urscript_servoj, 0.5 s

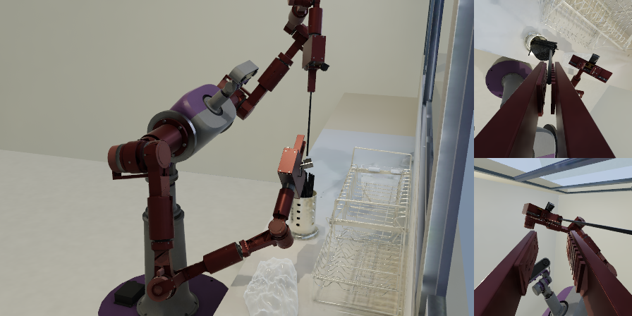R joints -32 70 72 -111 148 55 5, 558 -101 369, 0 77 64, 0 64 -77, 26. L joints -101 74 6 -75 -144 91 -92, 539 76 500, 7 -34 -94, 41 -85 34, 4. Base. Camera 983 -1721 923, -34 87 -34, 93 37 0
servoj([-0.5518, 1.2154, 1.2531, -1.9290, 2.5837, 0.9665, 0.0808]) # right
rq_move(182) # right
servoj([-1.7557, 1.2941, 0.1023, -1.3083, -2.5200, 1.5926, -1.6041]) # left
rq_move(244) # left
set_base([0.000, 0.000, 0.0000])

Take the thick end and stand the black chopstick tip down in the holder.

rq_move(183) # right
servoj([-1.6470, 1.1160, -0.0119, -1.4069, -2.5064, 1.4358, -1.3865]) # left
rq_move(251) # left
set_base([0.000, 0.000, 0.0006])
